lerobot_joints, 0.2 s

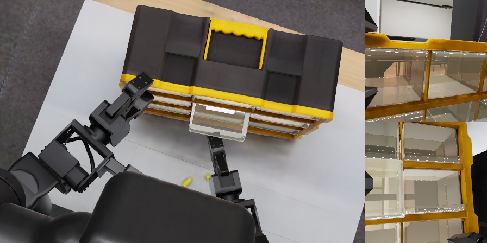R joints 29 -20 34 -99 86 6 -22, 264 -21 157, 85 51 -13, 14 2 99, 0. L joints 47 23 -7 -131 -78 -2 4, 298 134 284, 91 -38 -16, -19 -3 -98, 66. Camera 110 -4 1248, 15 5 -99, 33 -94 0
{"right_j1.pos": 28.8, "right_j2.pos": -19.6, "right_j3.pos": 33.5, "right_j4.pos": -99.3, "right_j5.pos": 86.3, "right_j6.pos": 6.4, "right_j7.pos": -22.4, "right_grip.pos": 0, "left_j1.pos": 47.1, "left_j2.pos": 22.7, "left_j3.pos": -7.4, "left_j4.pos": -131.2, "left_j5.pos": -77.6, "left_j6.pos": -2.4, "left_j7.pos": 3.6, "left_grip.pos": 62}

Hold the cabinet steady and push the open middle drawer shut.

{"right_j1.pos": 24.3, "right_j2.pos": -19.2, "right_j3.pos": 34.2, "right_j4.pos": -97.7, "right_j5.pos": 84.8, "right_j6.pos": 6.1, "right_j7.pos": -20.3, "right_grip.pos": 0, "left_j1.pos": 47.3, "left_j2.pos": 22.7, "left_j3.pos": -7.6, "left_j4.pos": -130.8, "left_j5.pos": -77.5, "left_j6.pos": -2.4, "left_j7.pos": 3.0, "left_grip.pos": 61}
